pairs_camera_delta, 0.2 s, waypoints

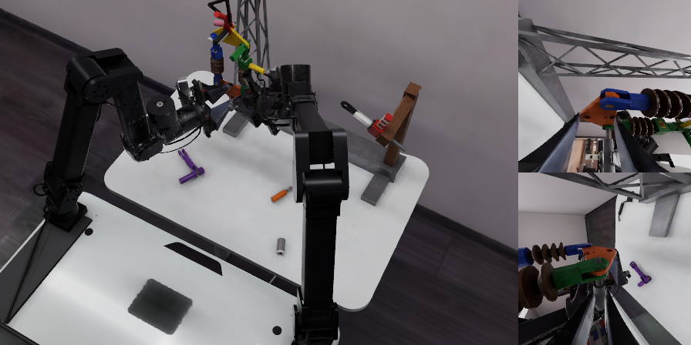R -54 -156 1357, -76 -11 64, 39 72 58, 14. L -71 -184 1404, 79 -51 32, -8 -62 -78, 49. Camera 1233, 0 -57 -82

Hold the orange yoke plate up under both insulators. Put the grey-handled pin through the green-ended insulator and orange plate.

R: position x=+4 y=-5 z=+4 rotation rx=+0.1 ry=+0.0 rz=+0.0 grip=-14 | L: grip=-41
